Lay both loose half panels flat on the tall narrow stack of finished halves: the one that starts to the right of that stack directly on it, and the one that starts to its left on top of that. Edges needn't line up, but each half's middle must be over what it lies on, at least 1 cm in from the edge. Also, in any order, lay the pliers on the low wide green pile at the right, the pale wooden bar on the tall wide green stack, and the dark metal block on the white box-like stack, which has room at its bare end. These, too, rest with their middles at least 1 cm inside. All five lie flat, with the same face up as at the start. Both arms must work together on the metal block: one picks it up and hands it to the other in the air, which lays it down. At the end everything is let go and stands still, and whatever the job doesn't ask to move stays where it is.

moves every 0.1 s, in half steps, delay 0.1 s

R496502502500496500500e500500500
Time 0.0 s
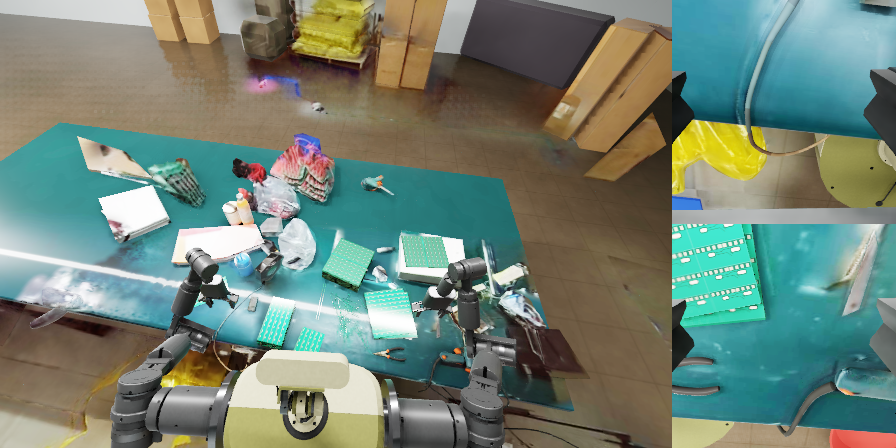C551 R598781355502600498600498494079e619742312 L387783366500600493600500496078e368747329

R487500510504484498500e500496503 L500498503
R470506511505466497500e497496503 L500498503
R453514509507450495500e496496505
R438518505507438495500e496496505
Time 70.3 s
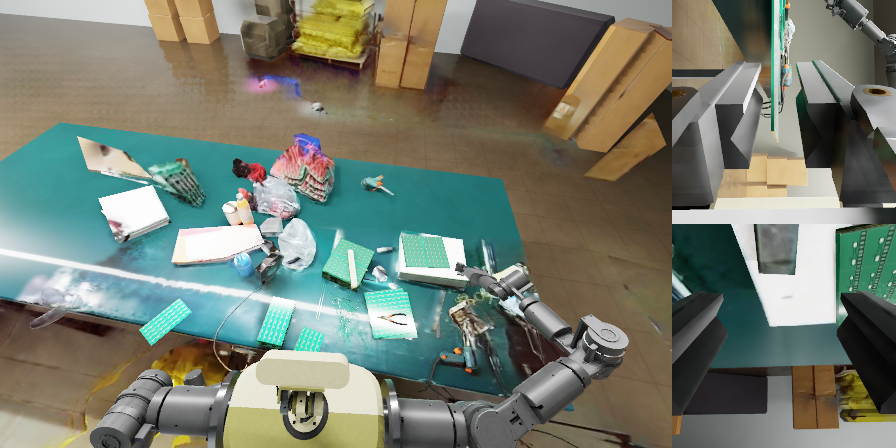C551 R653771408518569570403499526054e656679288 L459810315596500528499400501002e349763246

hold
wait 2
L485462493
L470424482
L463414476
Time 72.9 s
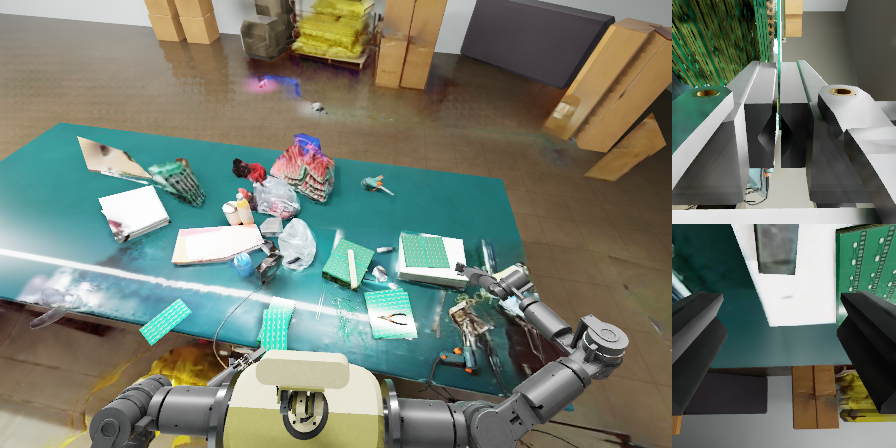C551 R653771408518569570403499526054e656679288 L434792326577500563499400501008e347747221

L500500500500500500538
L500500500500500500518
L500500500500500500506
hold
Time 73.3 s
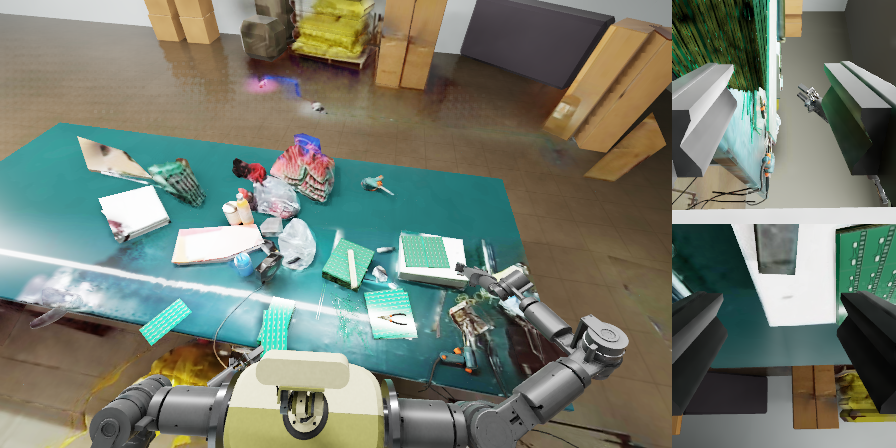C551 R653771408518569570403499526054e656679288 L434791326578500563499400500044e347747221

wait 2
L492500494
L485500487
L454472474e470456482
L428444462e459426468
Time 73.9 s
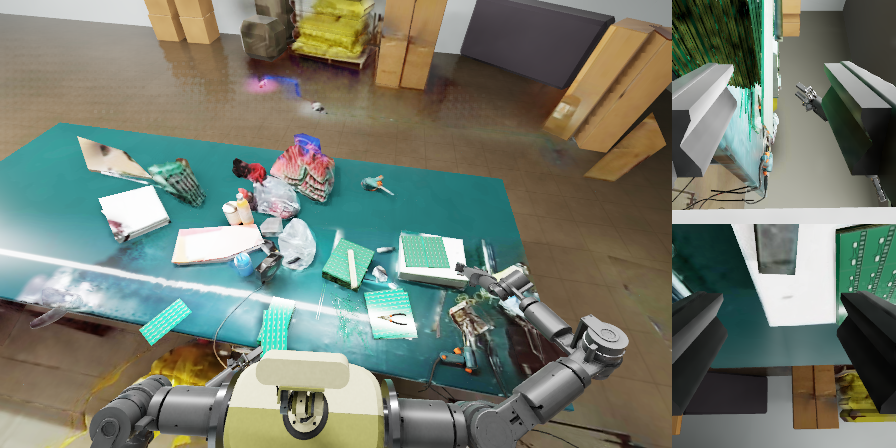C551 R653771408518569570403499526054e656679288 L430789323577499563499400500044e345743219

L420434455
L421436454
L457464474
L491492492e506490490
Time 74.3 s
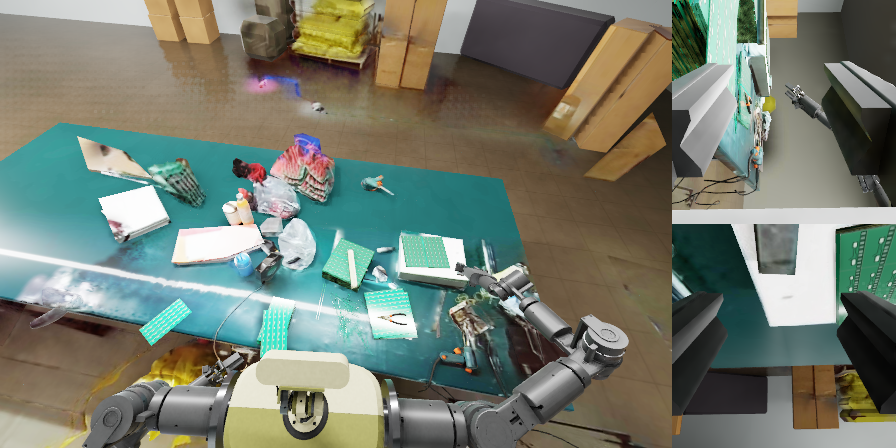C551 R653771408518569570403499526054e656679288 L415777316577499563499400500044e339730213

Le511504493
hold
hold
hold
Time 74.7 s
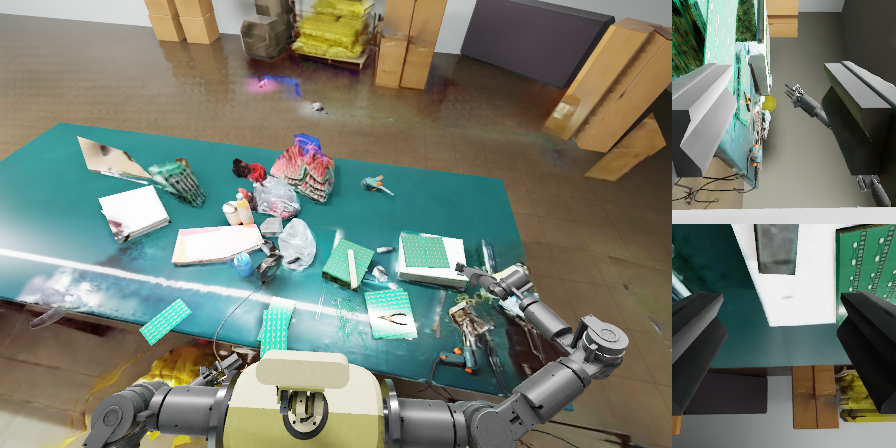C551 R653771408518569570403499526054e656679288 L415777315578499563499400500044e341730211

hold
L484508513500496503500e506504500
L441528547503482508500e522522495
L382548589508464515500e546544495
L323556612510448519500e571564497
L276554611510434516500e590578506
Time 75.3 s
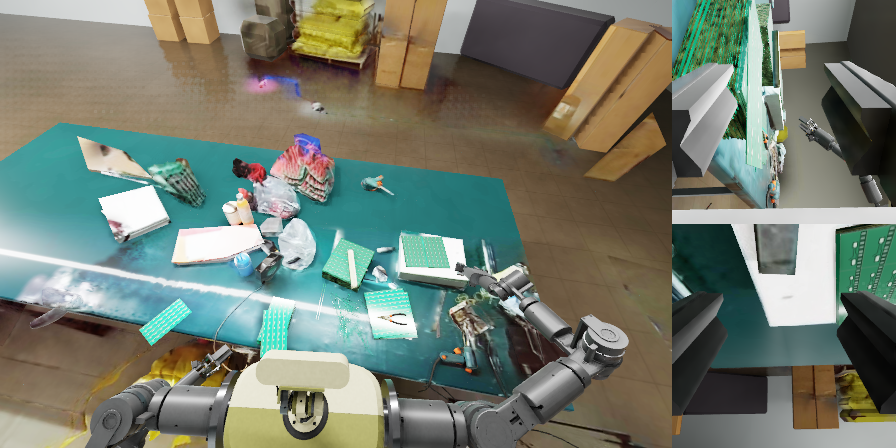C551 R653771408518569570403499526054e656679288 L392786331561503580510401496044e350738212

L249550588509422508500e605586519
L243548548508418499500e615586532
L263554503505418491500e617580545
L305564467504424483500e613566552
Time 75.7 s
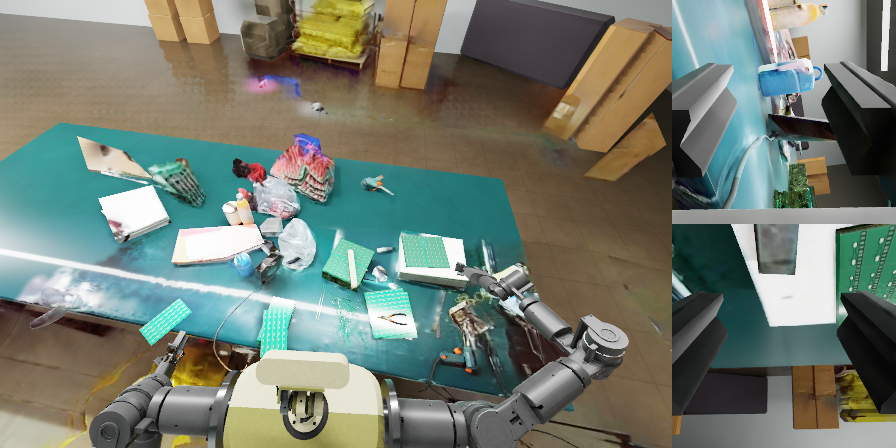C551 R653771408518569570403499526054e656679288 L339797342505500600513401499044e371753217

L357570446504436480500e598552555
L409560449503452481500e573536547
L455538467503472487500e545520531
L485514487502488494500e515508513
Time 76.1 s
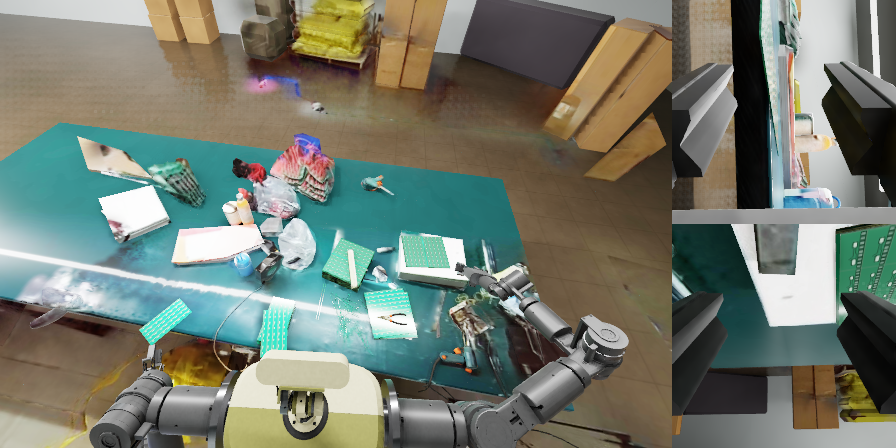C551 R653771408518569570403499526054e656679288 L317810333470500595500400500044e387762225

L497502497
hold
hold
hold
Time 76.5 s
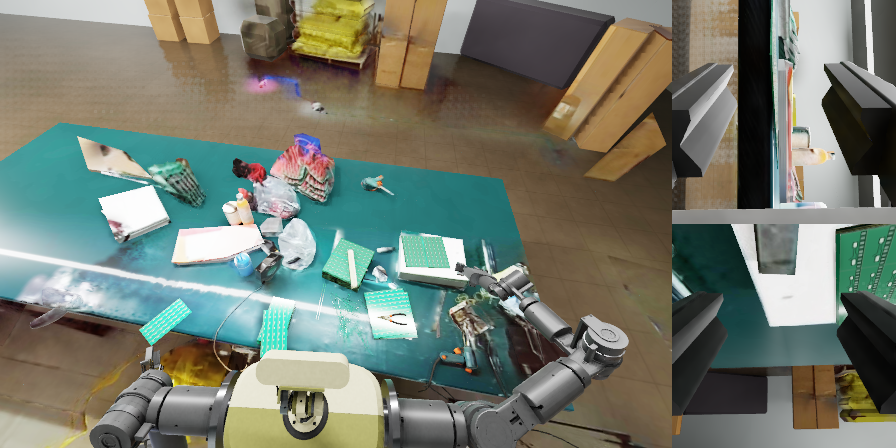C551 R653771408518569570403499526054e656679288 L316809332468499595499400499044e389763226

L495502512
L492502522
L489500528
L488500526e505516531
L488502526e507518535
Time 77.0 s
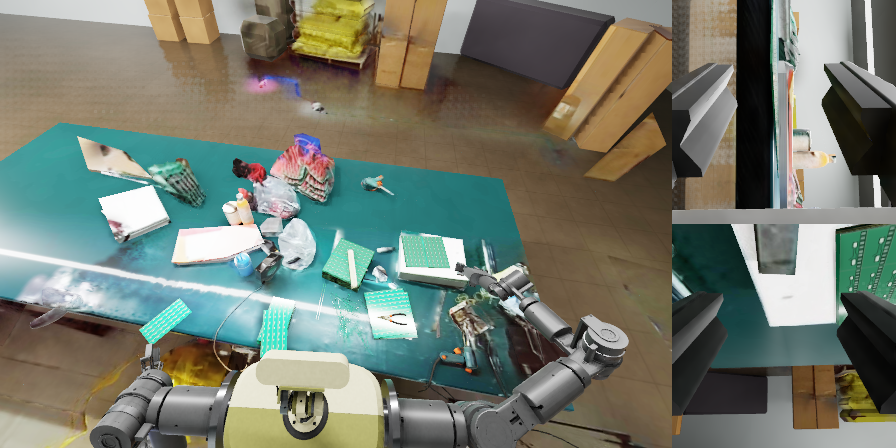C551 R653771408518569570403499526054e656679288 L314809337468499595500400499044e387764229

L489500528
L491500526
L492500519
L495500509500502500460
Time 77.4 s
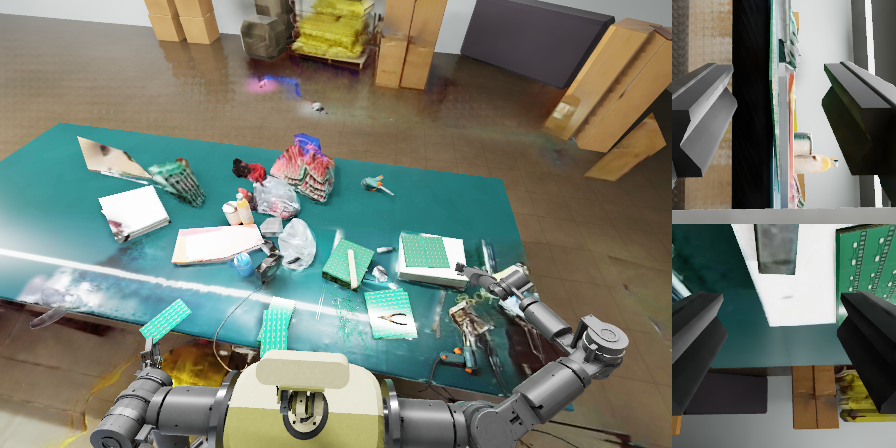C551 R653771408518569570403499526054e656679288 L312810342468499595500400499044e387767233

L499502502500500500460
L500500500500500500466e508504509
L500500500500500500486
hold
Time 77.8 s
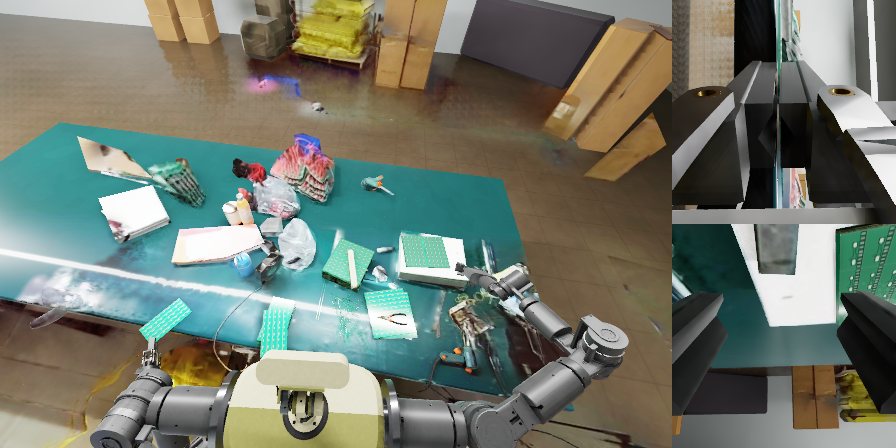C551 R653771408518569570403499526054e656679288 L312810342468499595500400499002e387767234

hold
hold
L502456486
L503412469
L501442474
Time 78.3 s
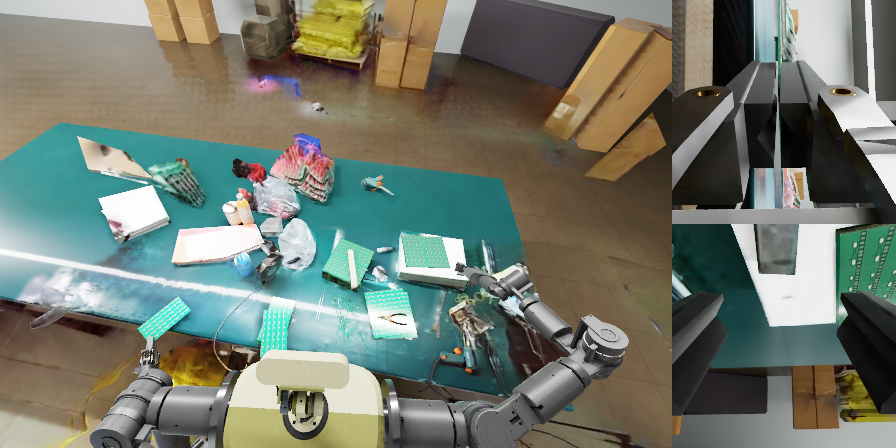C551 R653771408518569570403499526054e656679288 L313800340469498595500400498002e389765231

L501488490
hold
hold
hold
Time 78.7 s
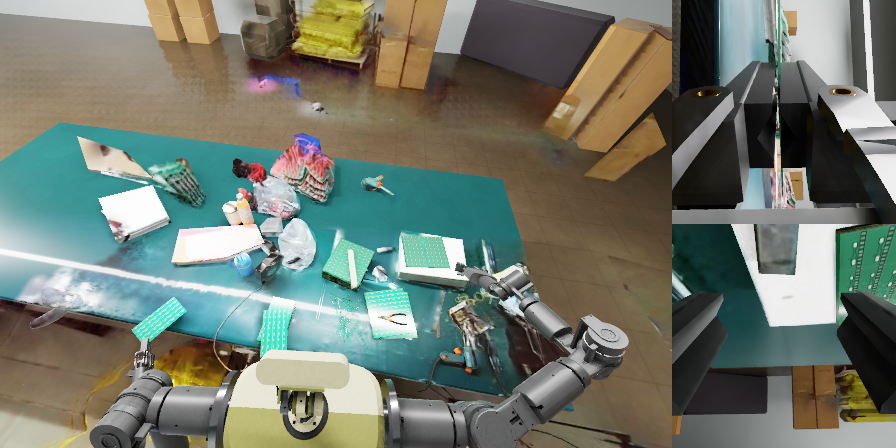C551 R653771408518569570403499526054e656679288 L312799338468499595500400499002e389763227

L529492530503512500498e490504505
L611468595510542498498e469512518
L716440651518576497498e443520536
L804426649517604499498e423524553
L693454576509566502498e452514535
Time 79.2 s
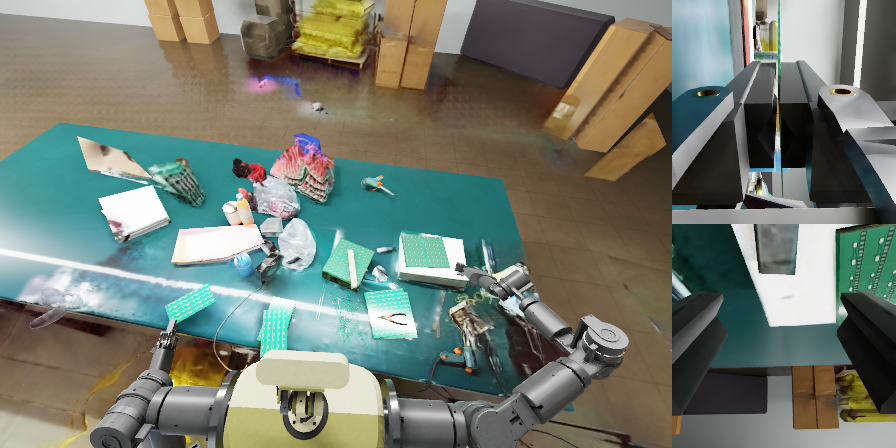C551 R653771408518569570403499526054e656679288 L354789364518490598493401491002e381766233

L704466529505570504498e448512540
L786472497498604506498e425512560
L783482450495610515498e420510569
L697510421492584519498e438502555
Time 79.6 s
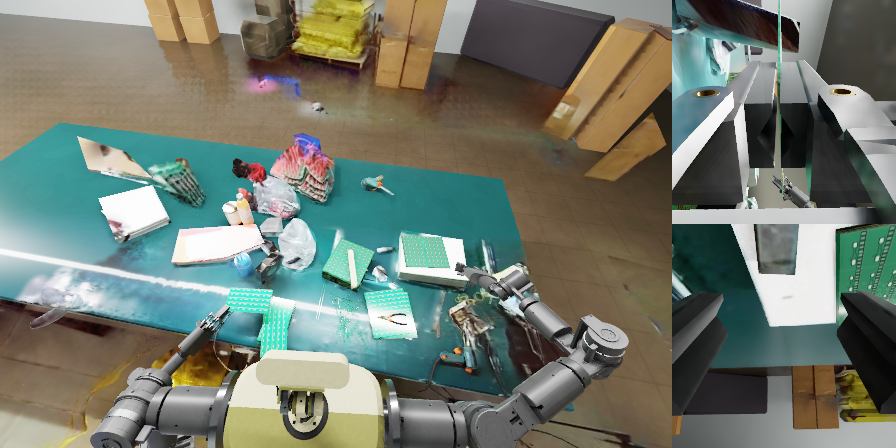C551 R653771408518569570403499526054e656679288 L405783363574493566494400496002e369768242

L606514438494550513498e463500534
L538508474498520506498e485500514
L505502497
hold
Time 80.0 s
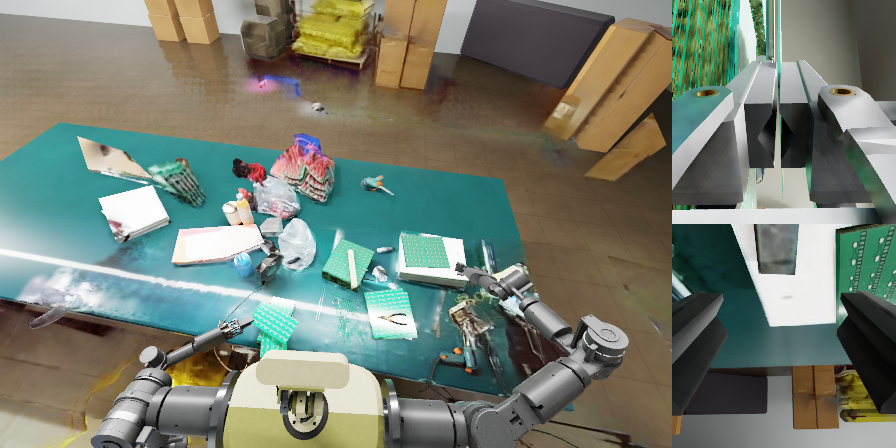C551 R653771408518569570403499526054e656679288 L419785354588499548499400500002e362769248

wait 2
L500512500
L500524500
L500528500
L500524500
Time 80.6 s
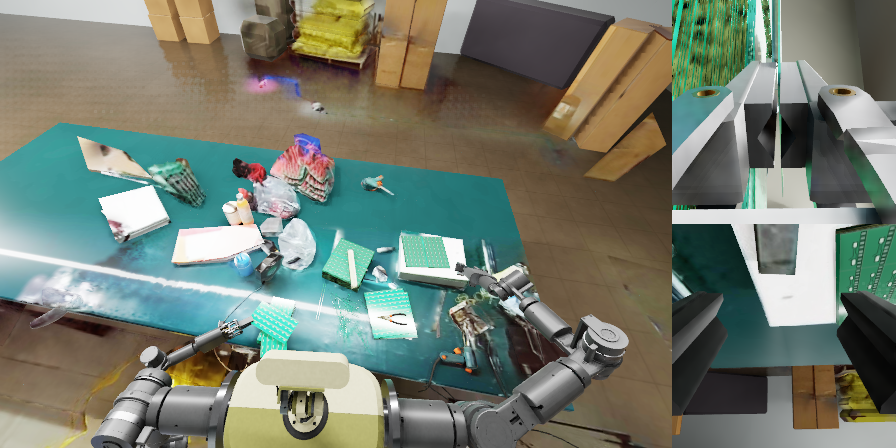C551 R653771408518569570403499526054e656679288 L418790355588500548500400501002e362769249

L500512500500500500540
L500502500500500500540
L500500500500500500538
L502500501500500500518
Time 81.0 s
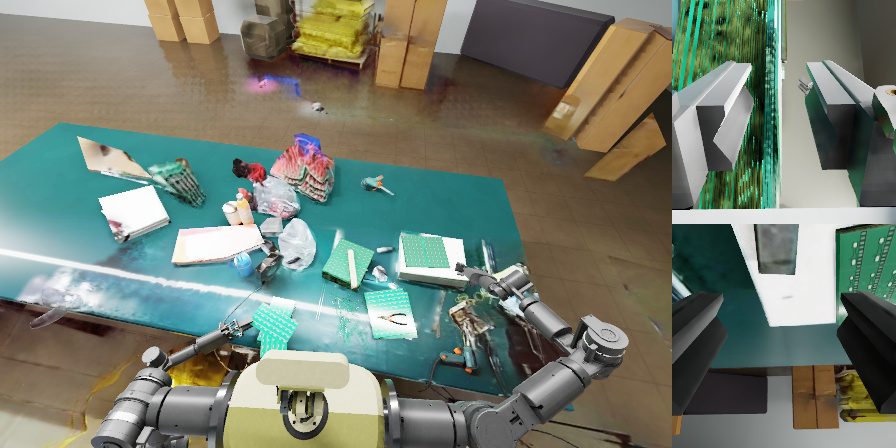C551 R653771408518569570403499526054e656679288 L418792355587500548500400501040e363769250

L500500500500500500506
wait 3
L497500497
L493500496
L470480482
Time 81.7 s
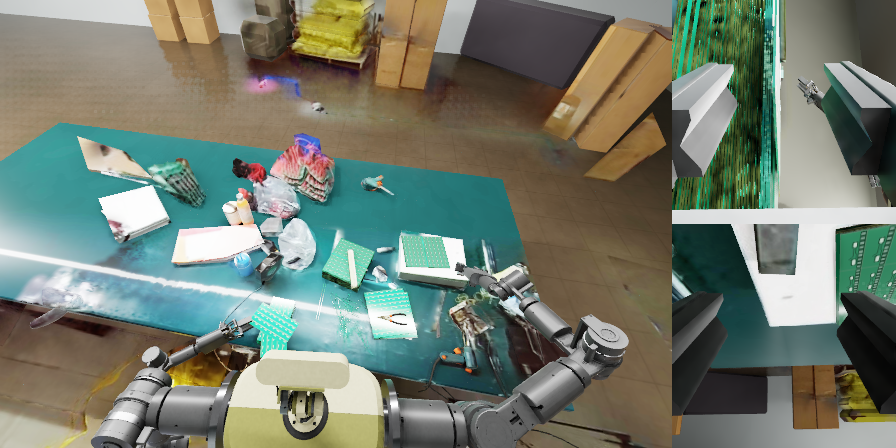C551 R653771408518569570403499526054e656679288 L418791355588500548499400501044e361769249

L448460471
L442452466
L444452468
L444454468
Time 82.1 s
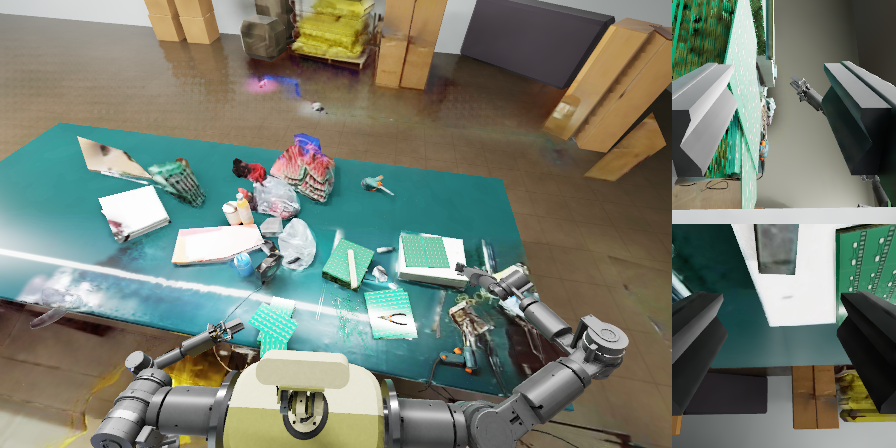C551 R653771408518569570403499526054e656679288 L407781349588499548499400500044e356765245

L442454466
L467474480
L491492495
hold
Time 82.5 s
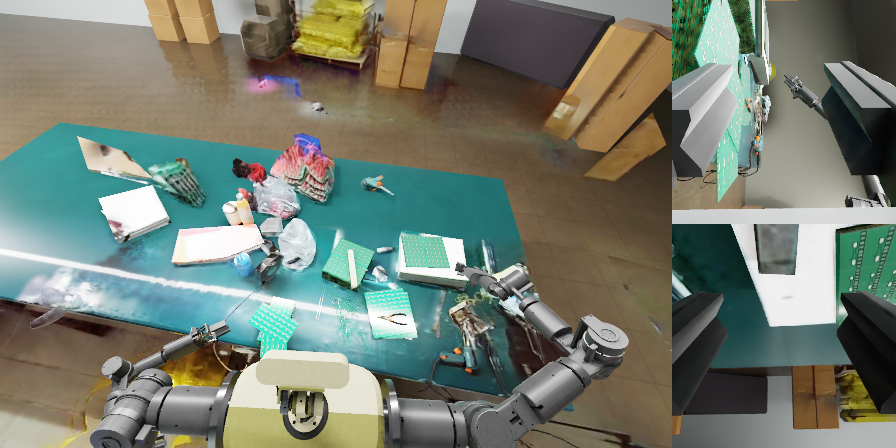C551 R653771408518569570403499526054e656679288 L399775344587500548500400500044e352762241

hold
hold
hold
hold
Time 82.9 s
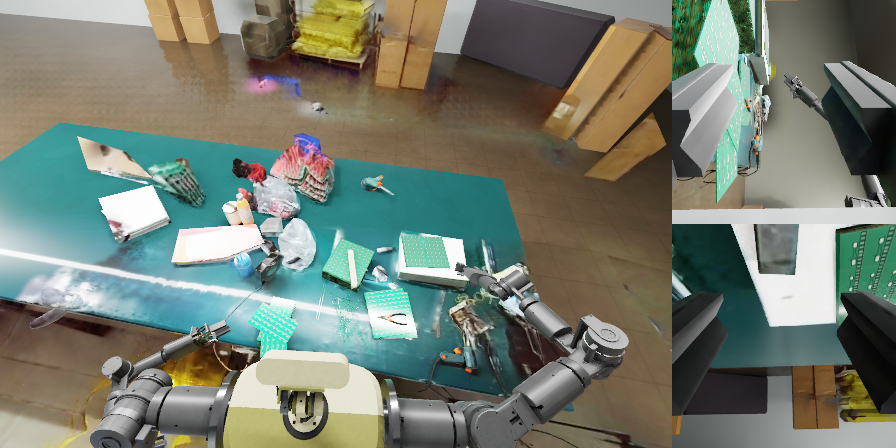C551 R653771408518569570403499526054e656679288 L399775344587500548499400500044e352762241

hold
hold
hold
hold
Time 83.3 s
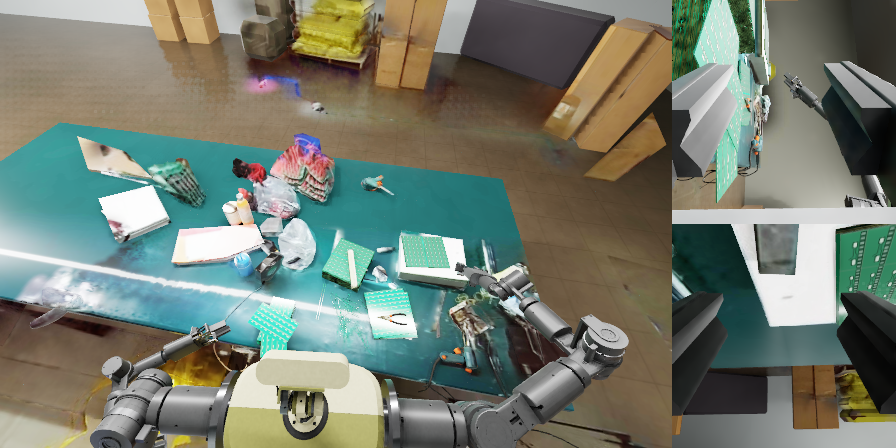C551 R653771408518569570403499526054e656679288 L399775344587500548499400500044e352762241

hold
hold
hold
hold
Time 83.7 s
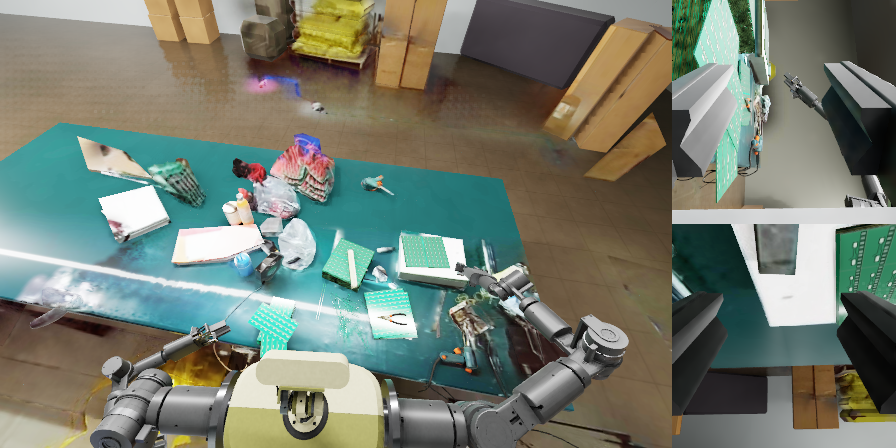C551 R653771408518569570403499526054e656679288 L399775344587500548499400500044e352762241

done
